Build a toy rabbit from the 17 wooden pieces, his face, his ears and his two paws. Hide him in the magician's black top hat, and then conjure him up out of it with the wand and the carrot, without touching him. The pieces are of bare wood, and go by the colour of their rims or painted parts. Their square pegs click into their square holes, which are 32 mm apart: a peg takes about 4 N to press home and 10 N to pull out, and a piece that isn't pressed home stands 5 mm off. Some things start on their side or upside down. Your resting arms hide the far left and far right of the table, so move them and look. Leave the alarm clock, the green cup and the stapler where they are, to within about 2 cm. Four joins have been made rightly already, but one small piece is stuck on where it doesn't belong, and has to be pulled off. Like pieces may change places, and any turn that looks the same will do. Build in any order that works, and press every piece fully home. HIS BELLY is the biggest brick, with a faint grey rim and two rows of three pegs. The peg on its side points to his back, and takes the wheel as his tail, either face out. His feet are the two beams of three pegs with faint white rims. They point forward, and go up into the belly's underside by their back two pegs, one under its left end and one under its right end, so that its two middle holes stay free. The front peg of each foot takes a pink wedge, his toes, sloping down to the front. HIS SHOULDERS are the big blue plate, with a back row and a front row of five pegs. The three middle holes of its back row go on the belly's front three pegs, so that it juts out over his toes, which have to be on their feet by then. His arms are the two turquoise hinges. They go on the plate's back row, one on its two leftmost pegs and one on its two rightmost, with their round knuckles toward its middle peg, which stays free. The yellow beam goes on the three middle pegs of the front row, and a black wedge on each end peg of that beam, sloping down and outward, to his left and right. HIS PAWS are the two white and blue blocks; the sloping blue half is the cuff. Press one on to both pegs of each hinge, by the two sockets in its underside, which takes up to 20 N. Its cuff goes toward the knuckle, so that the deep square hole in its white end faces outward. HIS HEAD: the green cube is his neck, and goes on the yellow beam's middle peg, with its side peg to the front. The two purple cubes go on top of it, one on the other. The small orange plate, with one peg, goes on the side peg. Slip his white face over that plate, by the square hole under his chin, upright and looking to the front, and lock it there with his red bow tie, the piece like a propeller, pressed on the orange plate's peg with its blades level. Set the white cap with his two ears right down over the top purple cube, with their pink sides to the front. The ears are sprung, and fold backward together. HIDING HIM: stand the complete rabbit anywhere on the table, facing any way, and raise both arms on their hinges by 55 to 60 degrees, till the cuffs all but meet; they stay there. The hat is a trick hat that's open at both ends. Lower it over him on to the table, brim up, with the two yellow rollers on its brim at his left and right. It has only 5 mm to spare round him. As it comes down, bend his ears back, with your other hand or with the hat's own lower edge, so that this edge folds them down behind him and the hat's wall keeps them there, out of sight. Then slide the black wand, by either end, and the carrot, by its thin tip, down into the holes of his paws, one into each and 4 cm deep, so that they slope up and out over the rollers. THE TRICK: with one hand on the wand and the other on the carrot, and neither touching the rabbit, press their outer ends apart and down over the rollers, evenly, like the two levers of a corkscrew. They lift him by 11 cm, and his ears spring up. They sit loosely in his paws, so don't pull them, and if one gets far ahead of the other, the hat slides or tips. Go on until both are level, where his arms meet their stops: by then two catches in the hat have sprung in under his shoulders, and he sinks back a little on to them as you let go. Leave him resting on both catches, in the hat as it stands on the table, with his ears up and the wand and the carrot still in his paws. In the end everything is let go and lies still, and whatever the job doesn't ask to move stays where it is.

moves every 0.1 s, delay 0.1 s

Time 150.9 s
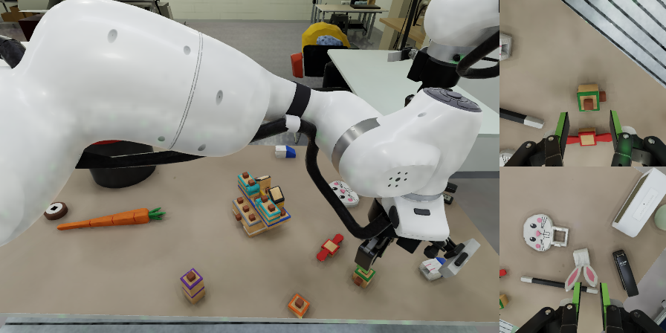C538 R602586399498600507588499547022e605503276 L560623328500600500425500434049e448530298

hold
L501509501
L501518500
L501521500
L500516500
L500509500
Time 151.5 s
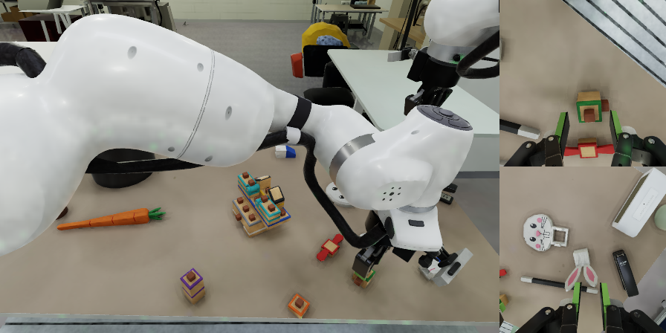C538 R602586399498600507588499547022e605503276 L560630328500600500425500434049e449532299

L500508499
L500507500
L500505501
L500501500500500500460
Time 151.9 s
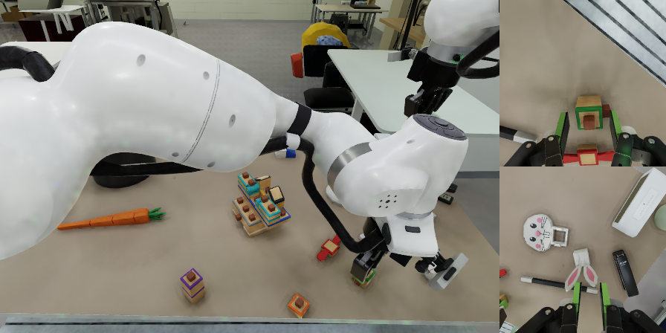C538 R602586399498600507588499547022e605503276 L560633328500600500425500434049e450533299

L500501499500500500460
L500500500500500500460
L500500500500500500463
L500500500500500500469
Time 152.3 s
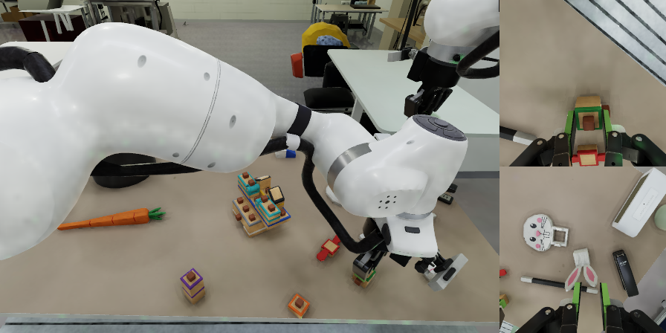C538 R602586399498600507588499547022e605503276 L560633328500600500425500434031e450533299

L500500500500500500469
L500500500500500500469
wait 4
L500496500
L500492500
L499485500
L499481499
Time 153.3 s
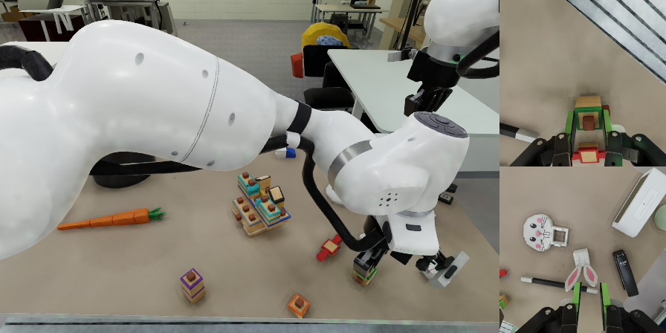C538 R602586399498600507588499547022e605503276 L560630328500600500425500434031e449532298

L499478498
L499478498
L499487499
L500496499
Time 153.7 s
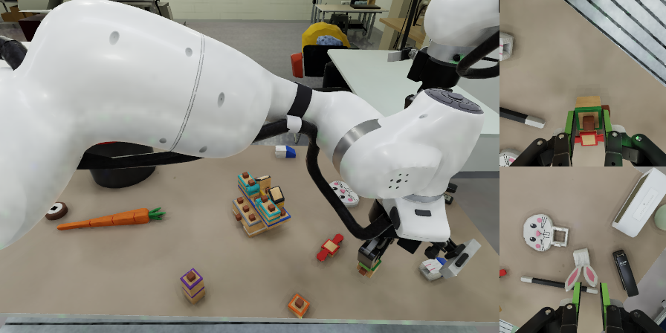C538 R602586399498600507588499547022e605503276 L560622328500600500425500434031e448530297

L500503499
hold
hold
hold
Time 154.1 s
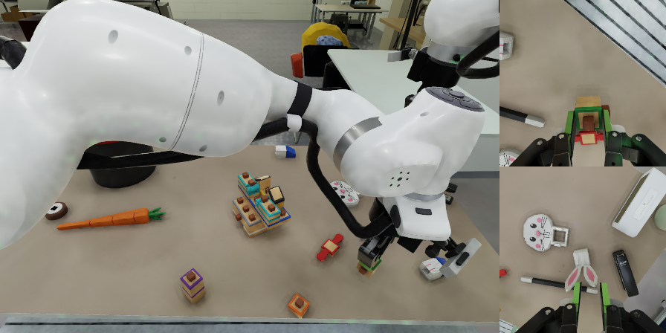C538 R602586399498600507588499547022e605503276 L560623328500600500425500434031e447530297

L497492502499492499490
L493486505499484500490
L490482508500482500490
L491484506500482501490
L492486505500481500490
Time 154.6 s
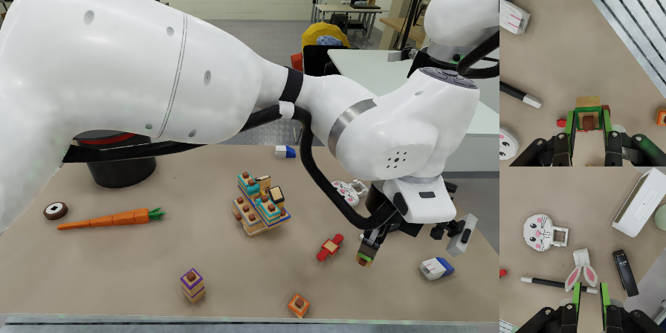C538 R602586399498600507588499547022e605503276 L558616331501600499445500417031e445527296

L492485506500482500490
L492485506500482500490
L491486506500482501490
L491487507500482501490
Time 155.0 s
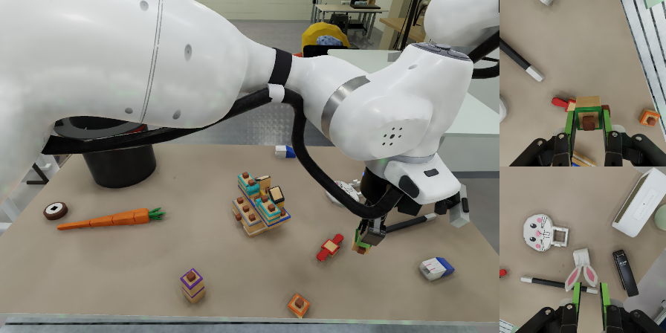C538 R602586399498600507588499547022e605503276 L554610334501600499470500405031e443524295

L490486508500482501490
L489487509500482500490
L489489509500482500490
L488491509500482501490
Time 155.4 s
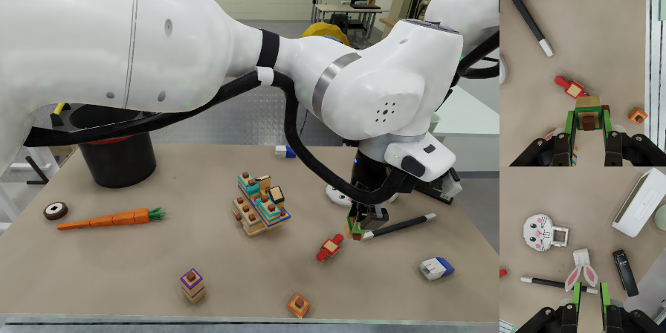C538 R602586399498600507588499547022e605503276 L551604338501600500497500400031e440522294

L488490510500482501490
L488490510500482500490
L487491510500482500490
L486493510500481500490
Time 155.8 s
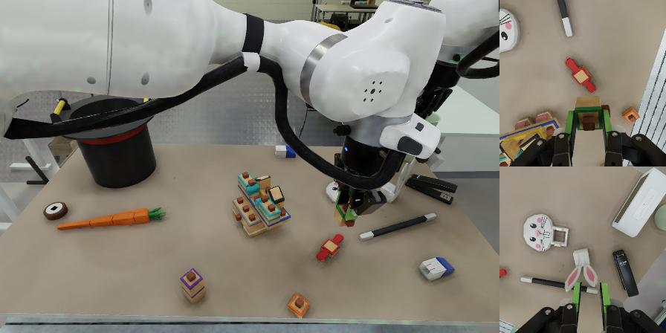C538 R602586399498600507588499547022e605503276 L546600342500600500525500403031e437520293

L487493511500481500490
L487493511500482500490
L486493511500482501490
L486494511500482501490
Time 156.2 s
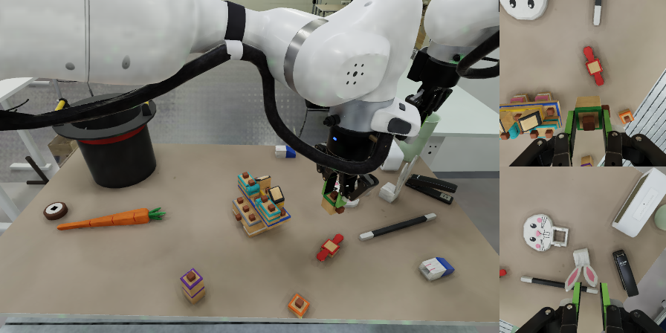C538 R602586399498600507588499547022e605503276 L541597348500600500551500414031e435518292

L487494511500482500490
L487495511500482500490
L486495511500482500490
L486495511500482500490
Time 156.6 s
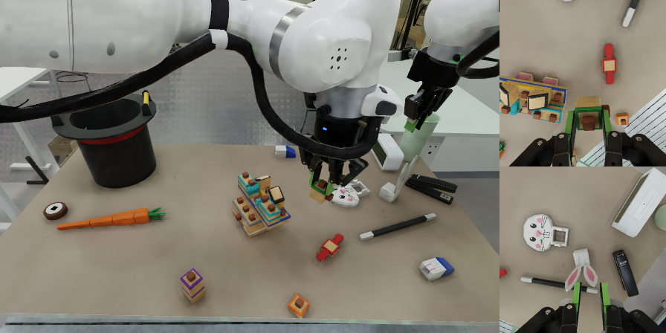C538 R602586399498600507588499547022e605503276 L536595352500600500570500429031e433517292

L486495511500482500490
L486496511500482500490
L486496511499482500490
L486497511499482500490
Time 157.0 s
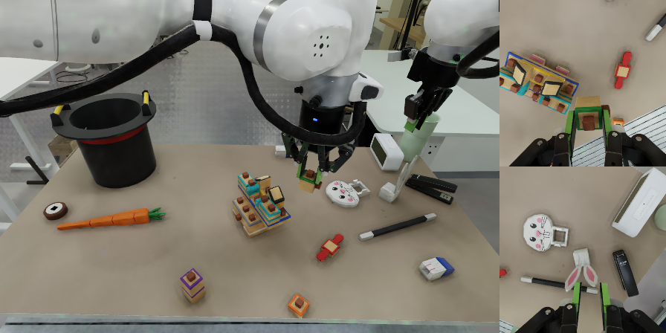C538 R602586399498600507588499547022e605503276 L530592358500600500589500454031e430516292

L486497512500482501490
L486498511500482501490
L486498511500482500490
L485499512500482500490
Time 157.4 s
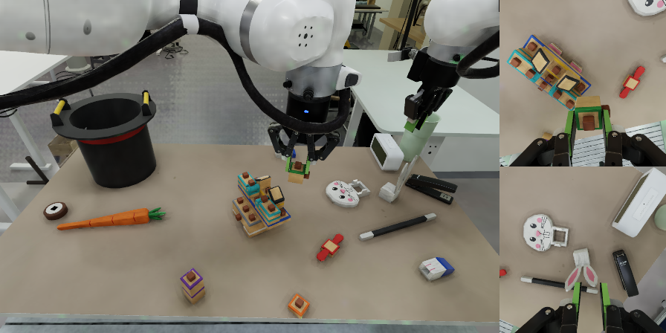C538 R602586399498600507588499547022e605503276 L525591363499600500597501477031e429515292

L486501512500482500490
L488504512500482500490
L488506512500482500490
L487508511500482500490
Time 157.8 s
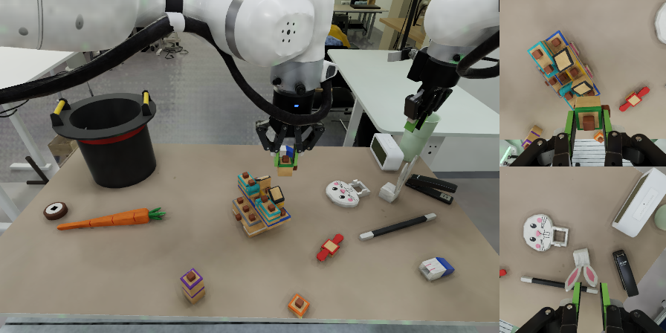C538 R602586399498600507588499547022e605503276 L518592370499600499600501508031e427514293

L488510510500481500490
L489512509500482500490
L491511508500484500490
L494507505501490500490
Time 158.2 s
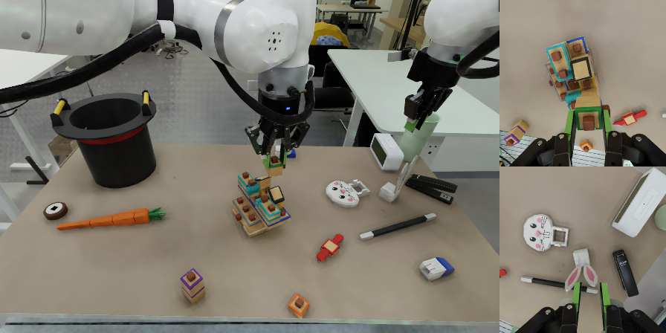C538 R602586399498600507588499547022e605503276 L514597374499600499594501534031e426514293

L498507502501494500490
L499508500500495500490
L499509500500496500490
L500508501500496500490
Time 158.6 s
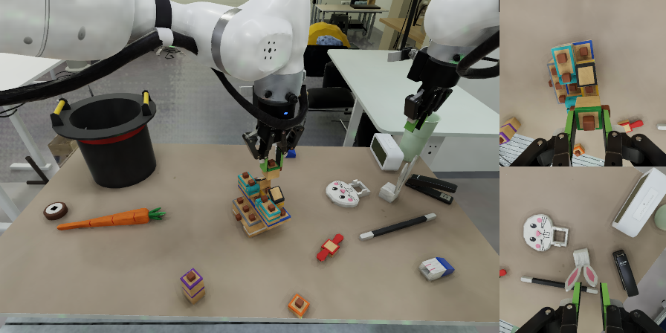C538 R602586399498600507588499547022e605503276 L513599375499600499591501541031e426514294

L500508500500496500490
L500508501500496500490
L500508501501496500490
L500505500
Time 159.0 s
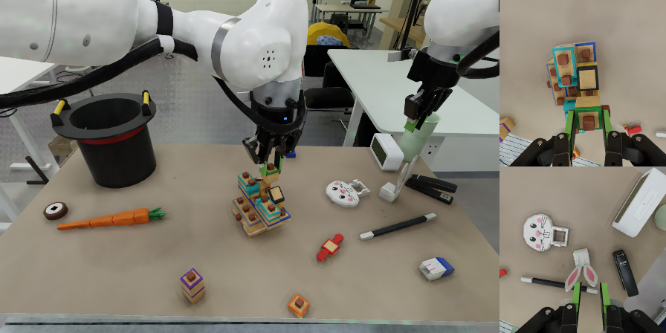C538 R602586399498600507588499547022e605503276 L513602375499600499589501546031e426515294

L500502500
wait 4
L500502500
L500503500500500499490
L500504500
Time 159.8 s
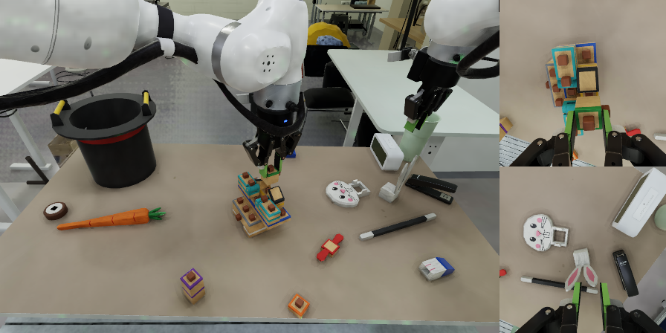C538 R602586399498600507588499547022e605503276 L513603375499600500588501547031e426515294

L500504500
L500502499
L501502500
L500502500
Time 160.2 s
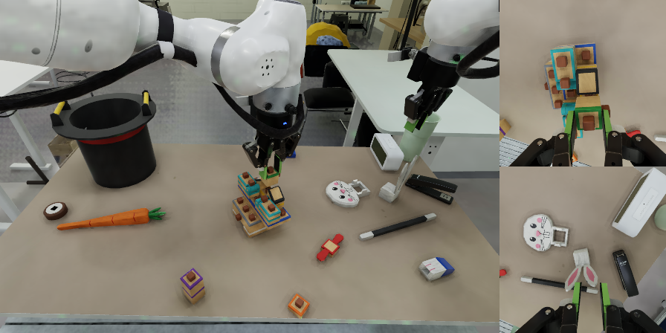C538 R602586399498600507588499547022e605503276 L513605375500600500588500547031e426515294

L501503500
L501503499
L501503500
L501503500
L501504500
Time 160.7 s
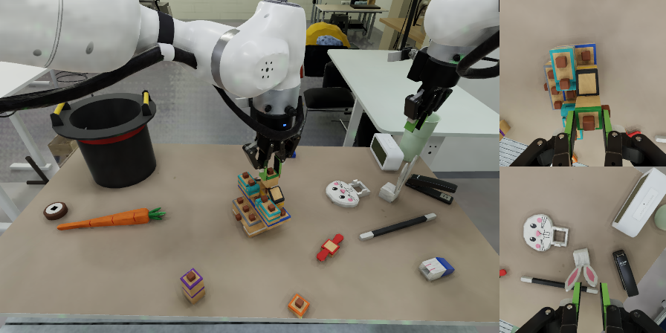C538 R602586399498600507588499547022e605503276 L513605375500600500588500547031e426515294

L500505500
L500506499
L500504500
hold
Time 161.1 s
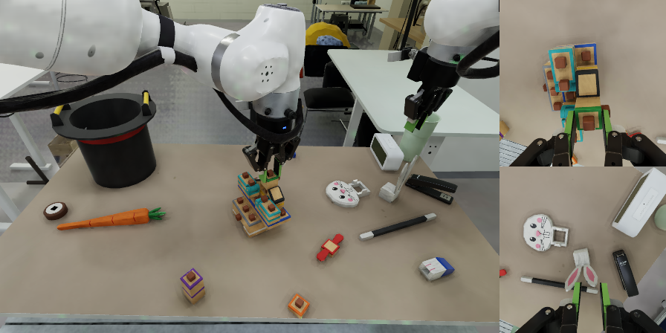C538 R602586399498600507588499547022e605503276 L513607375500600500588500547031e426515294

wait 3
L500502500
L500504500
L500507500
L501508500
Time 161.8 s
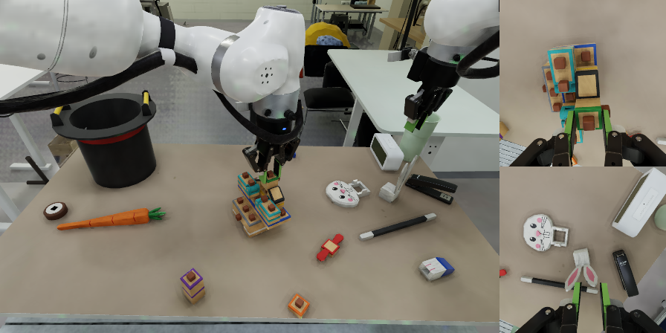C538 R602586399498600507588499547022e605503276 L513608375500600500588500547031e427515294

L501506500
L500503500
L500502500
L500503499
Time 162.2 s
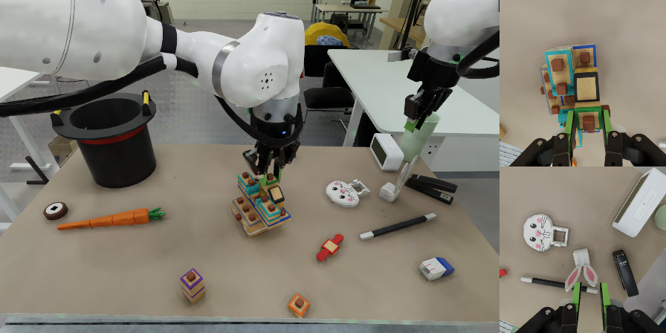C538 R602586399498600507588499547022e605503276 L513610375500600500588500547031e427515295

L500503500
L500503500
L501502500
L501503500
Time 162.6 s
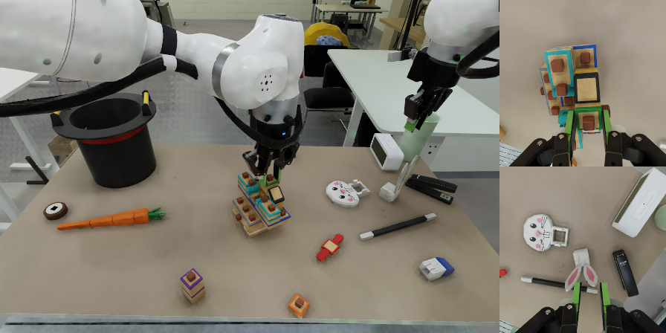C538 R602586399498600507588499547022e605503276 L513610375500600500588500547031e427515295

L500503500
L500504500
L501504500
L501503500
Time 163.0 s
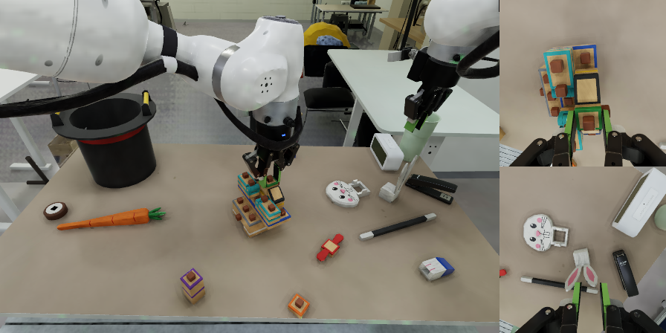C538 R602586399498600507588499547022e605503276 L513612375500600500588500547031e427515295

L500503500
L500505499
L499508499
L499509498
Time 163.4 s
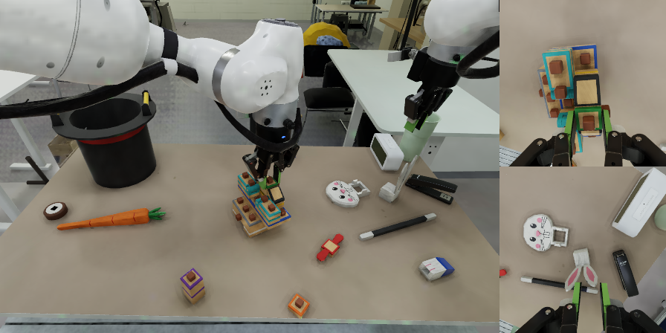C538 R602586399498600507588499547022e605503276 L513612375500600500588500547031e427515295

L498509498
L498509498499500501490
L497511497
L497513496
L497513496
L497513497
L497513497
L497513496
L497513496
L497513497
L497513497
L497513496
L497513496
L497513496
L497513497
L497513496
L497513496
R502493489500494502527 L499506498
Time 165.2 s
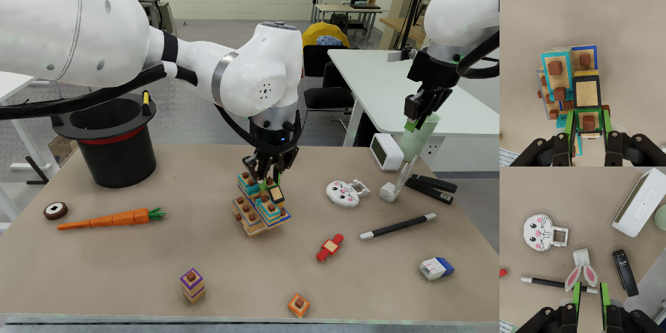C538 R602586399498600507588499547022e606503274 L513613375500600500588500547031e427515295

R503486477499488504527 L500500500500500500490
R505485466498485506524 L500500500500500500514
R505491465498484506515 L500500500500500500510
R502499479499490503506 L500500500500500500510
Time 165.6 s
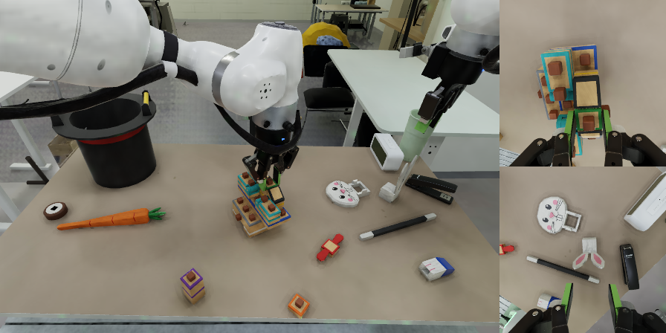C538 R604581387491599504577505564049e610503266 L513613375500600500588500547037e427515295

R501503479500490503500
R502507473500486504500
R504506476499490504500
R504507477500490505500 L500488500500500500508
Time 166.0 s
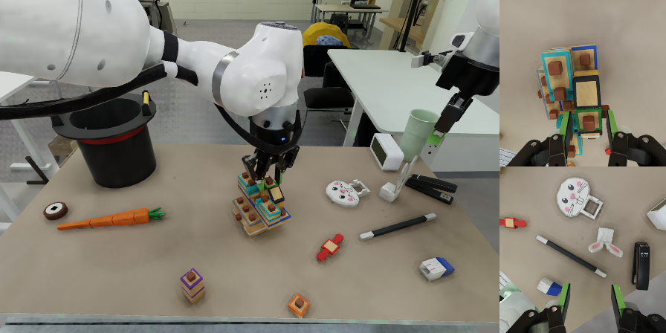C538 R605583379486599502567508574049e613503259 L513613375500600500588500547041e427515295

R502511475500485505500 L500475500500500500508
R501510478500490504500 L499476499500500500506
R503506481501492504500 L493481490500498500500
R502509481501489504500 L487485482500496500500
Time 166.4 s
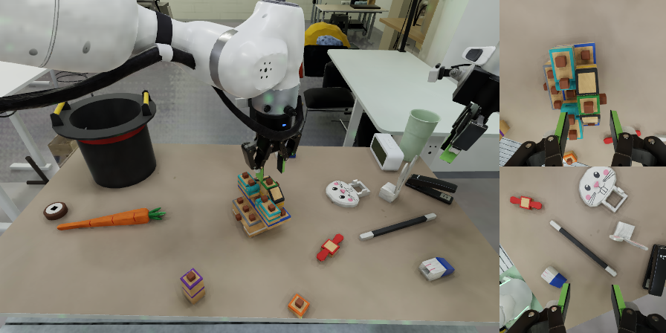C538 R606586369480598499552512585049e618505250 L512605374500600500588500548049e424513292

R503513477500489505500 L485479479500496500500
R503511478501490505500 L482483476500496500500
R503511480501489504500 L481494473500496501500
R503513479501489504500 L479497470500496500500
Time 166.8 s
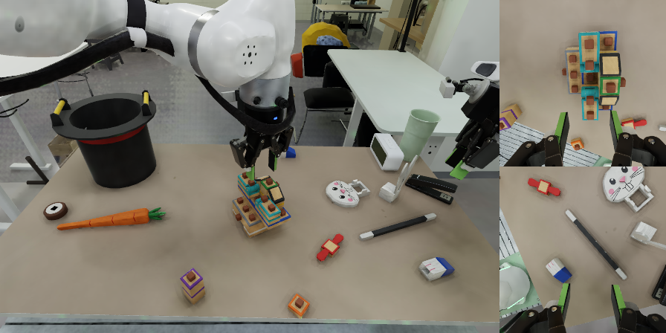C538 R607592359474596495536514592049e621508244 L505598364500600499585500553049e417509285

R502507487501494503500 L487496482
R502507488502493503500 L487499483500498500500
R502512485502490503500 L485504478500497501500
R503517479501489505500 L479502469500496500500
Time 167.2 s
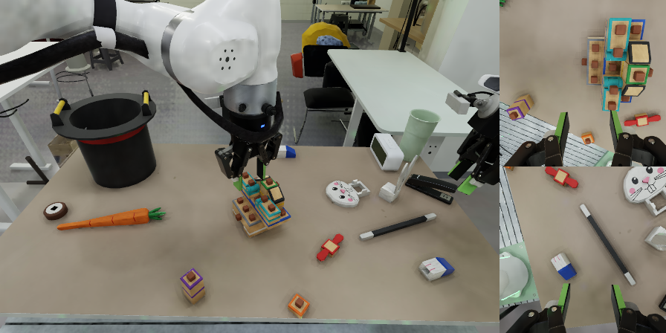C538 R608597353470595493523514596049e624510239 L499598356499600499583501556049e409506278

R503509488501494503500 L485498480
R502509491502494503500 L486502483501497500500
R502514488502491504500 L486506479500496500500
R503520483502490505500 L479505469500496500500
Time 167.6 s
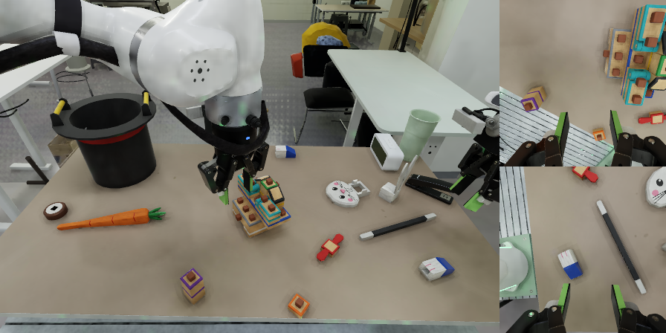C538 R608602347465593491510513599049e627512236 L492598347499600499580501560049e402504270

R503511490502494503500 L485501480
R501512493502494503500 L488504482500498500500
R501517491502490504500 L486509479500497500500
R503524488503489505500 L479509469500496500500
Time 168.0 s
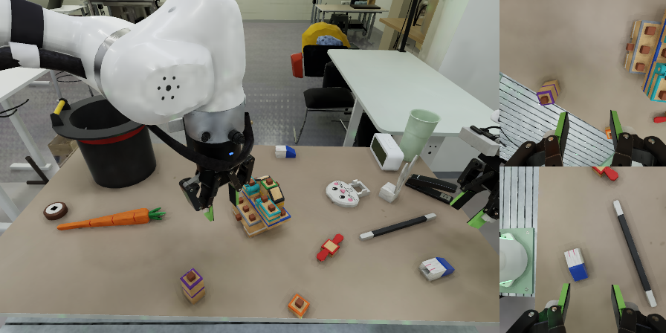C538 R609609342461592489497511599049e630514233 L485600338499600499577501564049e394504263

R502513494502494503500 L486503480501497499500
R501512494502495503500 L489508484500498499500
R501516492503491504500 L488516481500497500500
R502522490503491505500 L484519476500496500500
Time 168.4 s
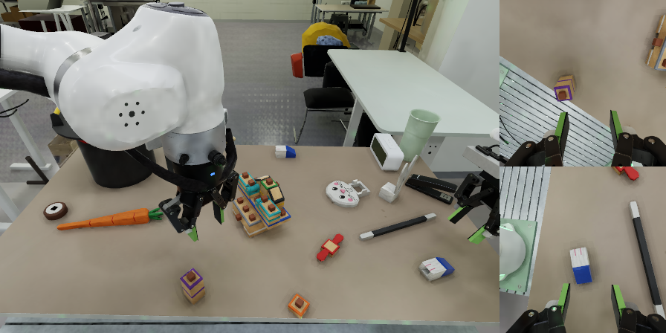C538 R609615338458590487485507599049e632515233 L478603329499600499574501567049e388505257

R502514495502494504500 L489510482
R500510497501496503500 L494510491500498499500
R499511498501496502500 L496514494
R498513497502496502500 L496516493
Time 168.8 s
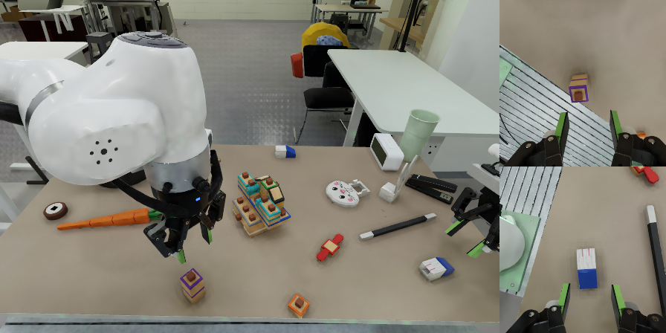C538 R609620336455588486478504597049e634516234 L475607324499600500572501569049e384506253

R498510498502497501500 L497511493500499500500
R500507498501498501500 L498508495
R500505499500498501500 L498507496500499500500
R500505500500498501500 L498507496
